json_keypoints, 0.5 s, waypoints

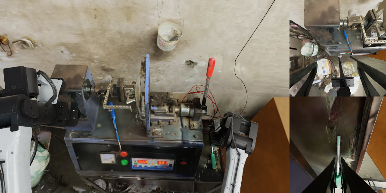R 407 -354 -301, -9 18 -98, -8 -98 -17, 13. L 272 275 309, 45 -1 -89, -1 -100 1, 98. Camera -5 -10 861, 53 5 -85, 5 -100 -3
{"right": {"points": [417.8, -375.2, -183.2, 408.6, -337.6, -298.0, 405.9, -370.3, -303.6]}, "left": {"points": [217.5, 276.3, 416.4, 270.9, 216.0, 309.6, 272.1, 334.2, 308.9]}}

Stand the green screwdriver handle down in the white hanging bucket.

{"right": {"points": [412.4, -406.8, -69.1, 422.8, -375.2, -184.8, 421.7, -394.8, -188.5]}, "left": {"points": [217.5, 276.3, 416.5, 270.9, 215.9, 309.7, 272.1, 334.1, 308.9]}}
